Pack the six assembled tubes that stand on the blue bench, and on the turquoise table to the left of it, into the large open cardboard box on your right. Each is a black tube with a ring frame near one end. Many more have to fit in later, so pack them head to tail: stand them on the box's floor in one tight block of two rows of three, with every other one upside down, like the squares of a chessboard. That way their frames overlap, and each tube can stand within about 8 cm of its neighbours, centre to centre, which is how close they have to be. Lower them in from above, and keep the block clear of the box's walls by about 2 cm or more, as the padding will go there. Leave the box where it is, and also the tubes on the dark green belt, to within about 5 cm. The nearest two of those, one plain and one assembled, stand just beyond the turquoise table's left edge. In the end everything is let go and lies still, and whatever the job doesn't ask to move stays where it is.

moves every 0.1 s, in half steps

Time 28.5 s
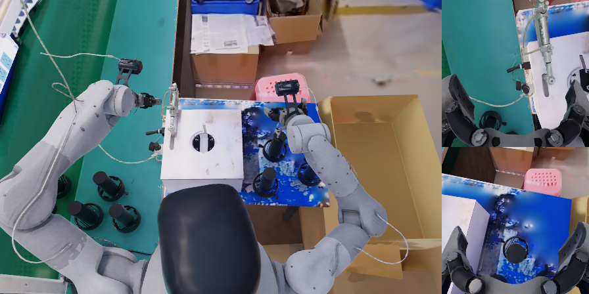C563 R550719403487555582599500516127e604729306 L432711404508580559599500485126e397647295

R506502494497502501489
R509506489493504500489
R523510476486506501481
R533516463479510500487e528458479
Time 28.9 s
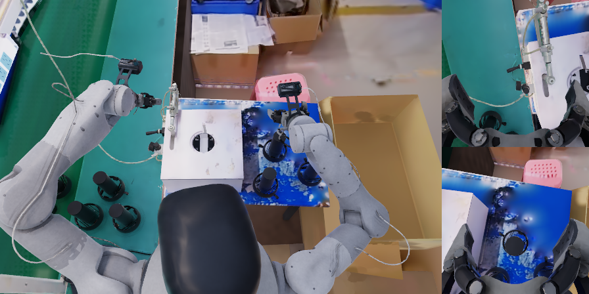C563 R553722399489562578599502512109e606726305 L432711404508580559599500485126e397647295

R549522450471516502481e535446472
R561526438465518501487
R566526434462520501481
R572528431461522500487
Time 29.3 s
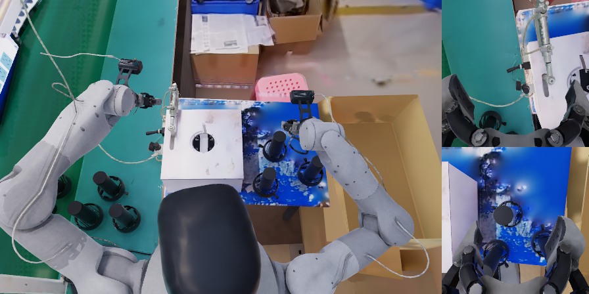C563 R563728386495580560600506500087e613712297 L432711404508580559599500485126e397647295

R576528431460524498493
R577528429460524498500
R577526429459522499500
R580528428458524501500e500406444
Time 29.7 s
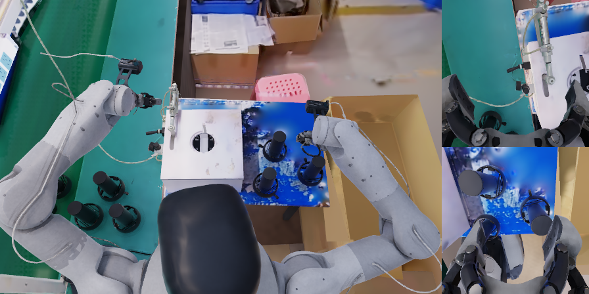C563 R575734372501593536599505485083e616695287 L432711404508580559599500485126e397647295

R572522438465522501500e493420457
R563518446471520497500
R544510468483512497500
R520506481489506499500
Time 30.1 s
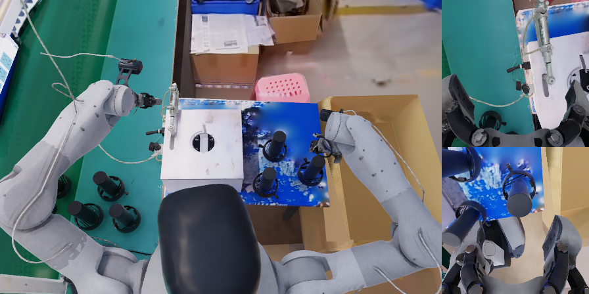C563 R584738363504598519597501475083e615685281 L432711404508580559599500485126e397647295

R509502492494502499500
R504500498
hold
hold
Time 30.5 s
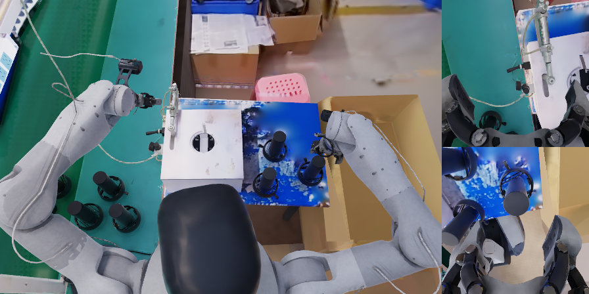C563 R585738363504598517597500474083e615684281 L432711404508580559599500485126e397647295

hold
R500514500
R500526500
R501550498
R500564500e504506498
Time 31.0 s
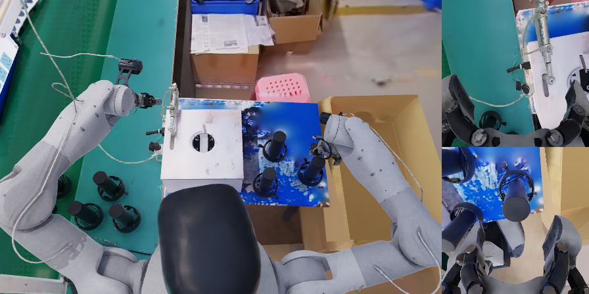C563 R585744363504598518597501474083e615685281 L432711404508580559599500485126e397647295

R499562497e501498498
R503550495
R501542498
R499546497
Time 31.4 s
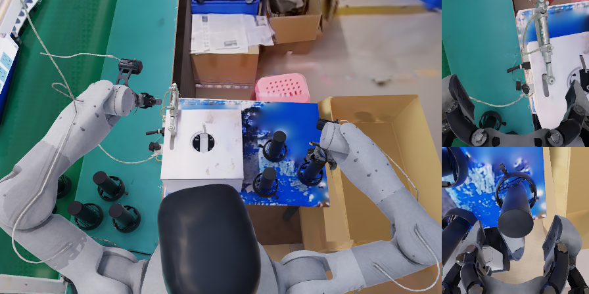C563 R585754364505598518597500474083e616686282 L432711404508580559599500485126e397647295

R499540497499500502493e499498502
R499534495499500502493e497492501
R504518498499500497495
R501506498
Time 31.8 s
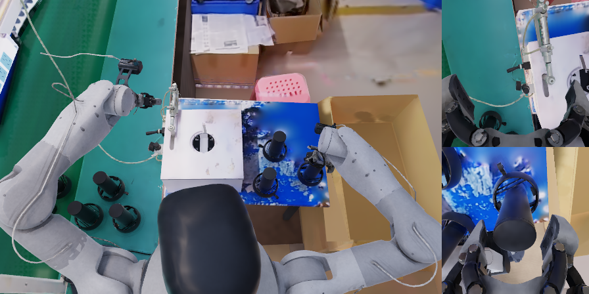C563 R585759363504598517597500474077e616686282 L432711404508580559599500485126e397647295

hold
hold
hold
R498502499500500500460
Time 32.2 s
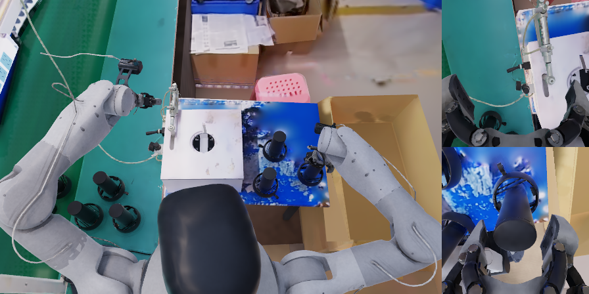C563 R585759363504598517597500474071e615686282 L432711404508580559599500485126e397647295

R500502500500500500460
R500500500500500500468
R500500500500500500480
R500500500500500500480
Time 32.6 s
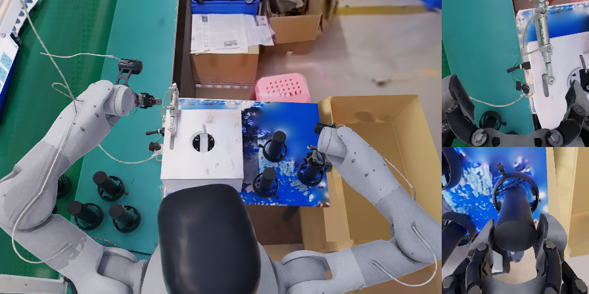C563 R585759363504598517597500474052e615685282 L432711404508580559599500485126e397647295

R500500500500500500480
R500486500 L498498496493498500500
R500470500 L495498493488498500500
R522440506503506499490 L490492485476494502500
R546420508505510496490 L483492477464492502500
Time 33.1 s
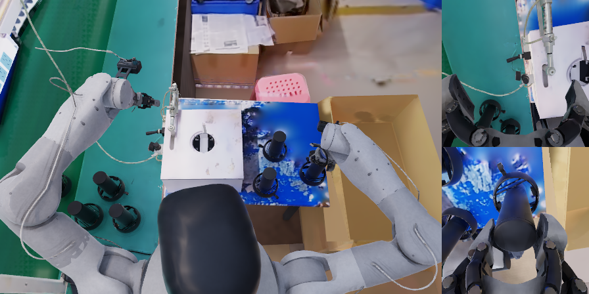C563 R588752362505599516596500472052e615683281 L430711400506588547599499488126e400647298

R589418514507520492490e489458471 L477484475460490505500
R618426515508526491490e488458472 L473486471457490503500
R643452513505532491490 L469486462457490503500
R645476512503534495490 L460488457457488503500
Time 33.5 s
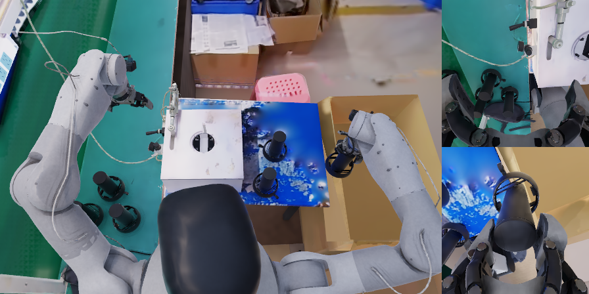C563 R611740365513598517589496455052e614678277 L425708391502599516600499495126e408647304

R639520506500534500490 L452492443463490504500
R634552503500532504490 L445498434470492504500e592460484
R623584494498530508490e510532519 L428502424483492509500
R612596493499528506490e508536526 L413506418494490510500
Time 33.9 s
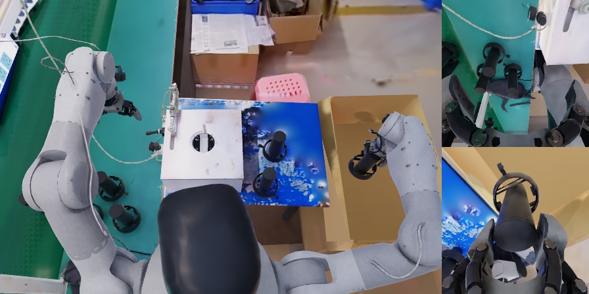C563 R636752366513598515578499438052e615683280 L415709378500600499600500499126e417642301

R605606486498526503490 L432516417502496501500e476456417
R598612487498524503490 L447524419507500500500e481460413
R586618487498520503490 L445528418512498500500
R580622488499518502490 L447530419513498498500
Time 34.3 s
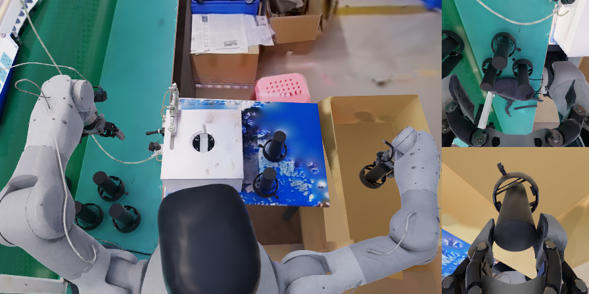C563 R652771364513598513569500428052e616692285 L404713365499600505600501500126e413636286

R558622487499512502490 L452532422513500498500
R544616488500510500490 L457532427514500499500
R521584491 L469524445512498500500
R510554494 L481516464508498498500
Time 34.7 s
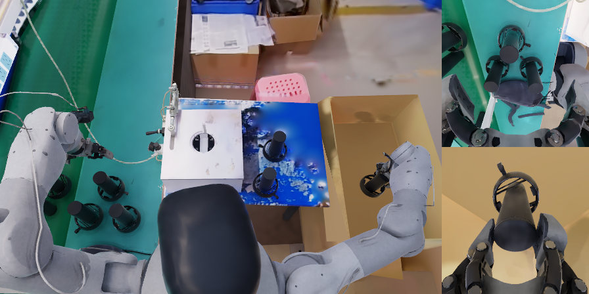C563 R661794362513598512563501423052e616703292 L395719352499599515600501501126e407633269

R500522504 L491508483
R500506504 L497504494
R502496504
R500496504
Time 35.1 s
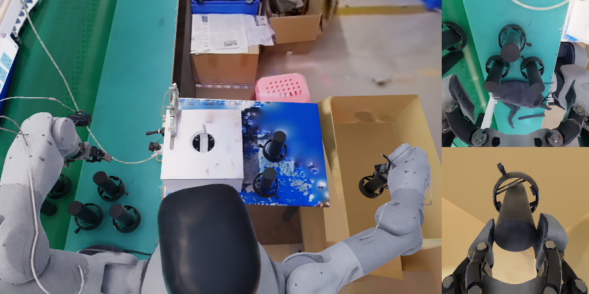C563 R661796362513599511563501423052e615704293 L395720350500599516600500501126e406633267

R500496504
R501498503
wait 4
R500506500
R500512500
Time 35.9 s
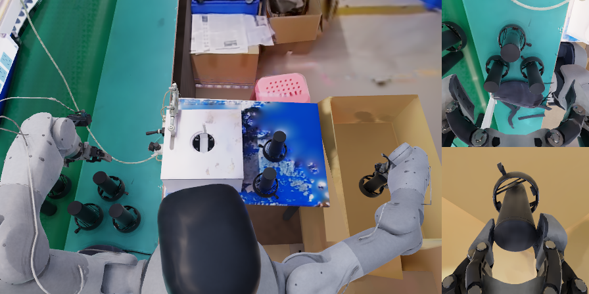C563 R661796363513598512564501423052e615704293 L395720350500599516600500501126e406633267

R498512499
R500512500
R500514500
R501514498
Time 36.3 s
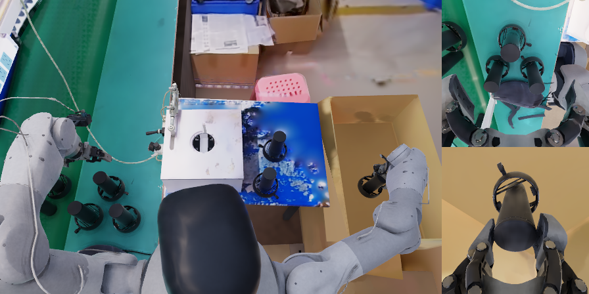C563 R661799363513598512564501423052e615705294 L395720350500599516600500501126e406633267

R501514498
R500514500
R498512499
R498512499
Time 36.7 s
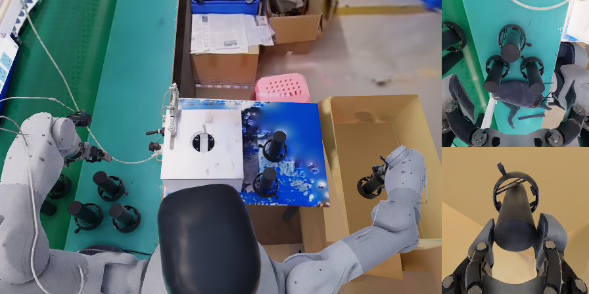C563 R661801363513598512564501423052e614706295 L395720350500599516600500501126e406633267

R500514500
R501514498
R501512498
R500510500
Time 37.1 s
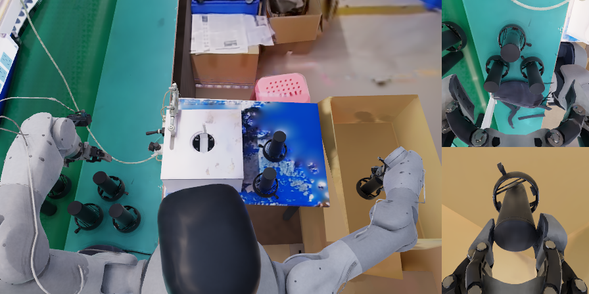C563 R661803363513598512564501423052e614708296 L395720350500599516600500501126e406633267

R500508500
R501508498
R501510498
R500510500
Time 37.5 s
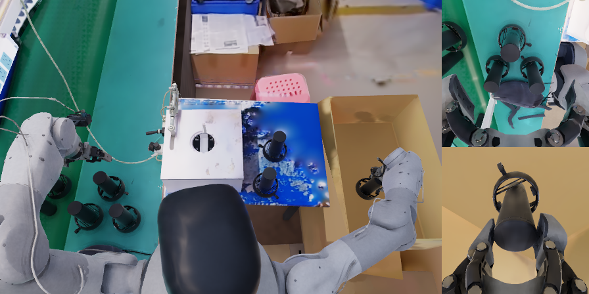C563 R661805363513598512564501423052e614709296 L395720350500599516600500501126e406633267

R500510500
R500510500
R501510498
R501510498
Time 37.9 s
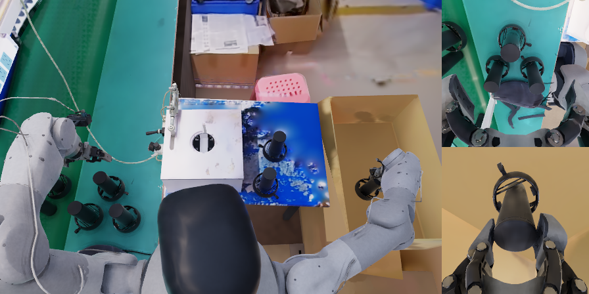C563 R661807363513598512564501423052e613710297 L395720350500599516600500501126e406633267

R500508500
R500510500
R500500500
R500500500
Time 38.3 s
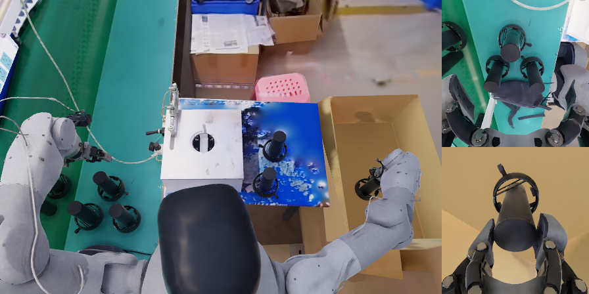C563 R662807363513598512564501423052e613710298 L395720350500599516600500501126e406633267

hold
hold
hold
hold
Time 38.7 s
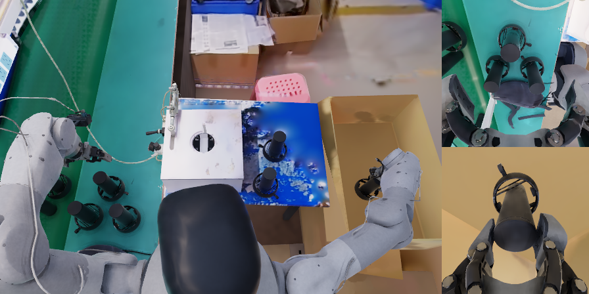C563 R662807363513598512564501423052e613710298 L395720350500599516600500501126e406633267

R499502497500500500514
R501502498500500500511
R501502498500500500508
hold
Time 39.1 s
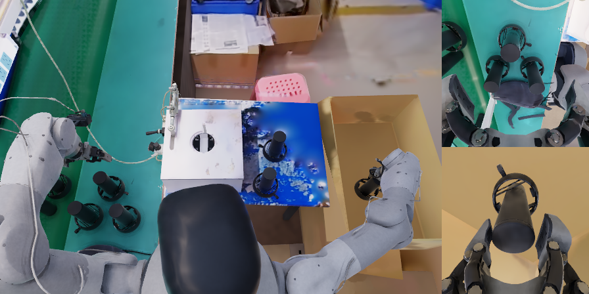C563 R662807363513598512564501423062e613710298 L395720350500599516600500501126e406633267

hold
hold
R500486500
R500470500
R500446500
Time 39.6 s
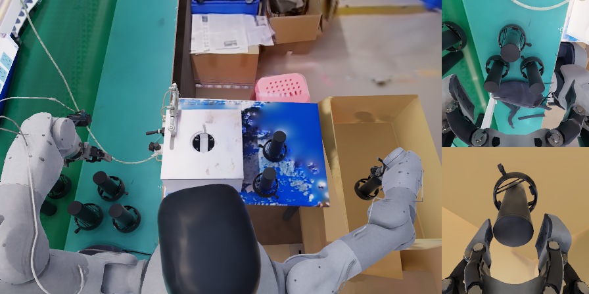C563 R662804363513598512564501423062e614708296 L395720350500599516600500501126e406633267

R499428502
R489414507
R478410510499498502500
R442408520496494502505
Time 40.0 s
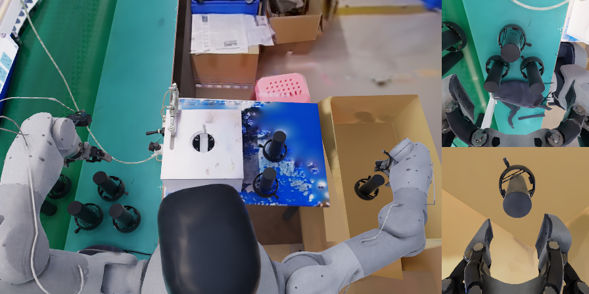C563 R658788363513599510564499423062e615700292 L395720350500599516600500501126e406633267

R414406529495492501505
R387410537494488503509e493458496
R382420536492486502507e486462508
R376428540493484505509
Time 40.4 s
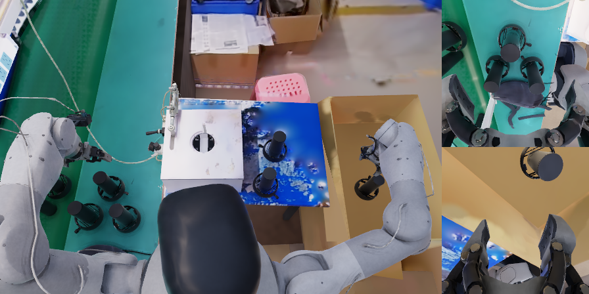C563 R637772369510599504569496428072e613691292 L395720350500599516600500501126e406633267

R377430538494484503506
R379434534495484501509
R377436533496482502506
R374438534499480502500
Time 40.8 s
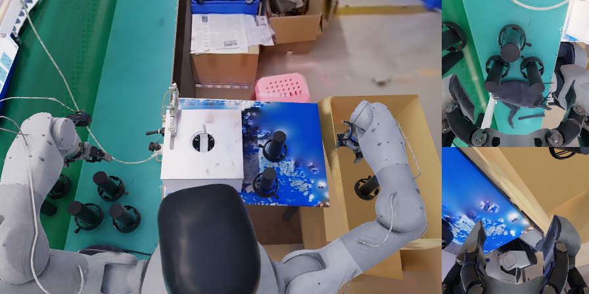C563 R613759375508600502577495437081e606682297 L395720350500599516600500501126e406633267

R373440533500480500500
R371444532502480501500
R371448532504478500500e445452528
R369456531507478500500e442454525
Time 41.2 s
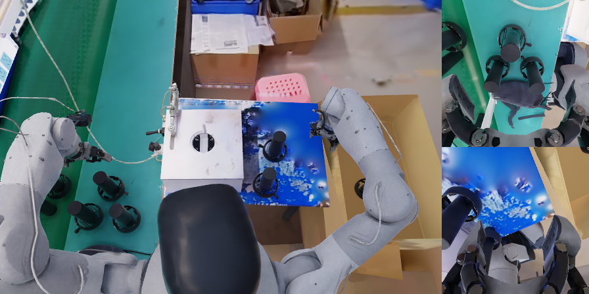C563 R586748382506600504585497448081e597674303 L395720350500599516600500501126e406633267

R372458530508478498500
R370466529510478499500
R368472530513478498500
R389490521510482499500
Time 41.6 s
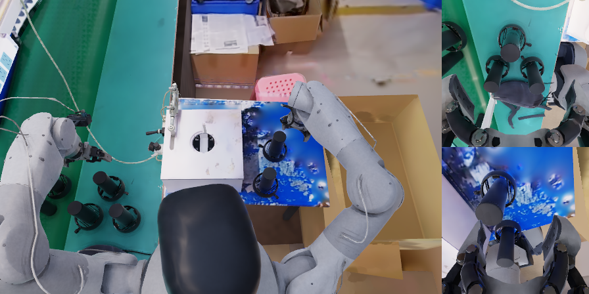C563 R561742388506599513592500461081e588669307 L395720350500599516600500501126e406633267

R412504517510486499500
R453518510505492499500e476492509
R477524500e483492506
R502514501
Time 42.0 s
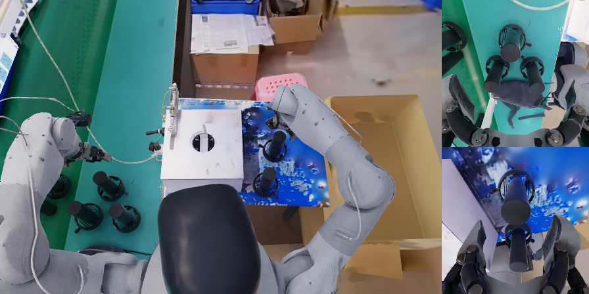C563 R553745389506598517594500465081e584669310 L395720350500599516600500501126e406633267

R503506499
R500502500
hold
R498512499
R498524499
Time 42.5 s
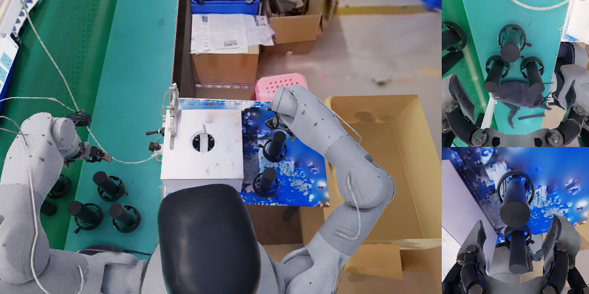C563 R553746389506598517594500465081e584669310 L395720350500599516600500501126e406633267

R497536498
R497540498
R498542496e494502506
R499542497e490500506
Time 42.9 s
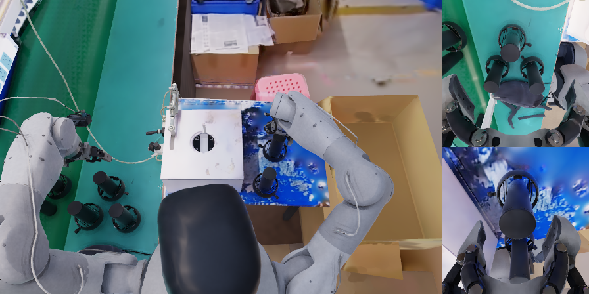C563 R552754389505598517594501465081e584671312 L395720350500599516600500501126e406633267

R505536499499500497495
R501530498500500500495
R499518497
R498506499e493496500
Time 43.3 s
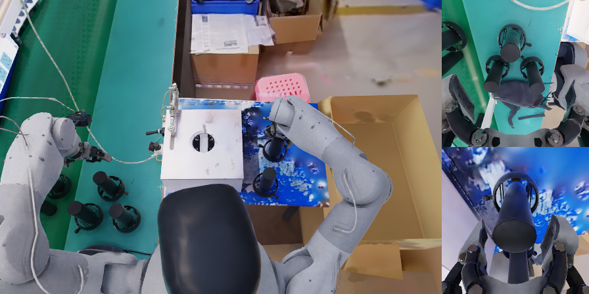C563 R552759389505598517594501465077e584672313 L395720350500599516600500501126e406633267

Re491492499
hold
hold
hold
hold
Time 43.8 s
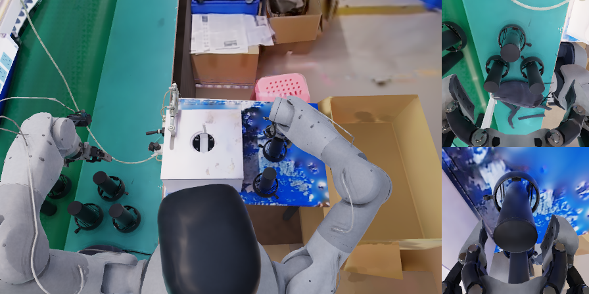C563 R552759389506598517594501465077e583671313 L395720350500599516600500501126e406633267

R502500501500500500460
R500500500500500500460
R500500500500500500467
R500500500500500500480
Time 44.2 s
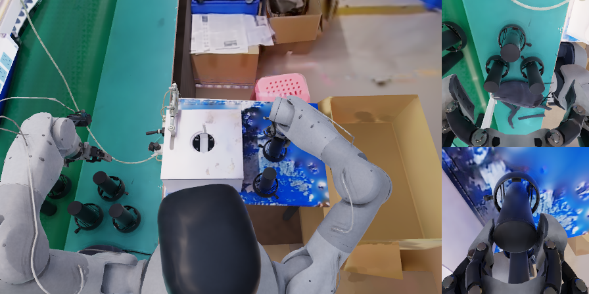C563 R552759389506598517594501465053e583671313 L395720350500599516600500501126e406633267

R500500500500500500480
R500500500500500500480
R500486500
R500472500
R516450496500502500490
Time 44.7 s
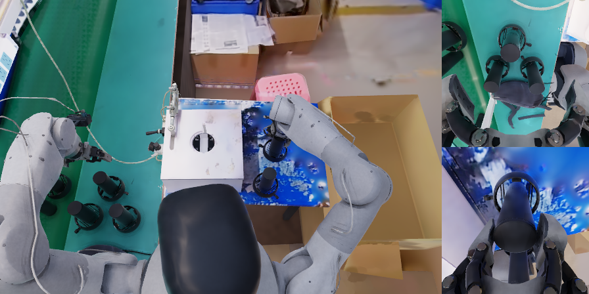C563 R552756388505599516594500465052e583669311 L395720350500599516600500501126e406633267

R534440489499504497490e496460467
R574440476499508497490e513458452
R605444461498510496490
R628456453496514495490
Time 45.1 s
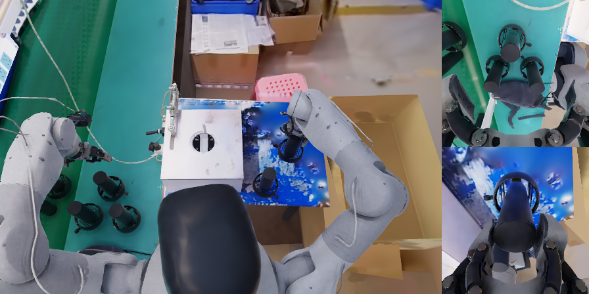C563 R568745382508599513592497460052e586663302 L395720350500599516600500501126e406633267

R626464452498514496490
R627470451498512496490
R629472452498512496490
R629476452499512497490
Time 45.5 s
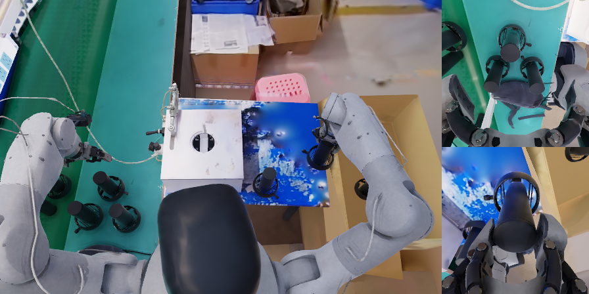C563 R593740372512599510588493454052e595661290 L395720350500599516600500501126e406633267

R631480453501512498490
R630492450501512498490
R631502448503512499490
R621528445503512499490
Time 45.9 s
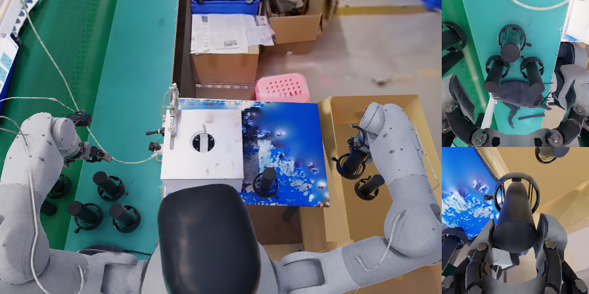C563 R619739363515598510585492447052e603664280 L395720350500599516600500501126e406633267

R614548441503510502490
R589578441504508505490
R571598441506506506490
R544618447503504506490
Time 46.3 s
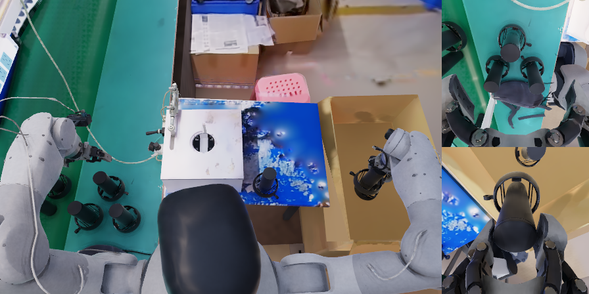C563 R637755352514598513582496443052e612673270 L395720350500599516600500501126e406633267

R531628453503502506490e544574463
R516634463503500506490e540578474
R504636472502502508490
R500624484
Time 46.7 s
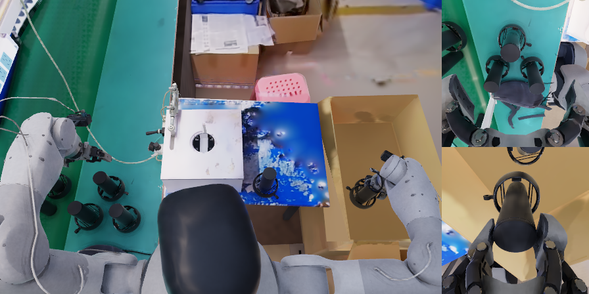C563 R641781345510598515582500442052e619687266 L395720350500599516600500501126e406633267

R499612490
R500578496
R498548499
R501520503
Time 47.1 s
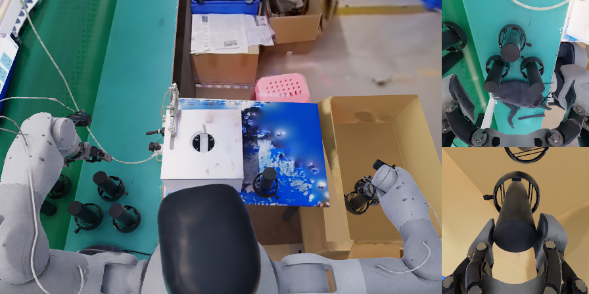C563 R641796344510599514582500442052e621695268 L395720350500599516600500501126e406633267

R501506503
hold
hold
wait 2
R501516503
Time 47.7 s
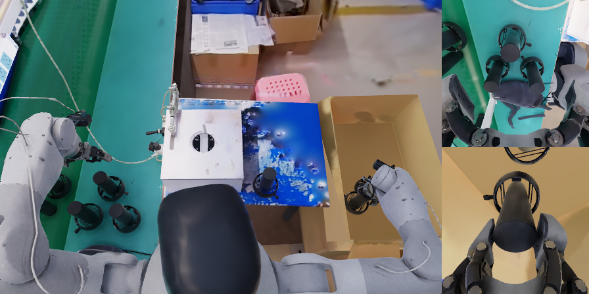C563 R641796345510598514582500442052e621697268 L395720350500599516600500501126e406633267

R501532505
R499550502
R499556502
R498542499
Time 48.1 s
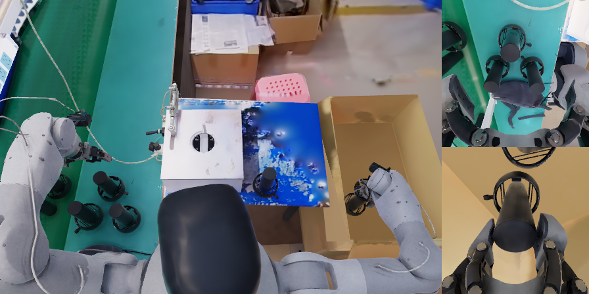C563 R641805345510599514582500442052e622704269 L395720350500599516600500501126e406633267

R498524499
R499508502
hold
hold
